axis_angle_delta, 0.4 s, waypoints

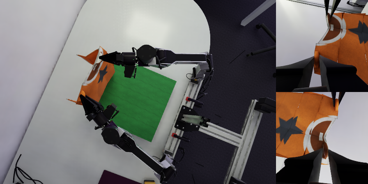R 498 -81 512, 94 34 -4, -3 20 98, 12. L 510 94 517, 86 -49 15, 4 -23 -97, 12. Camera 295 61 1222, 3 -9 -100, -93 -36 1

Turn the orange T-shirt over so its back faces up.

right position: 4.6 -0.5 2.2; rotation: 0.10 -0.99 0.07 11.2; gripper: 0.0
left position: 4.8 -0.1 1.7; rotation: -0.12 -0.91 0.39 13.1; gripper: 0.0
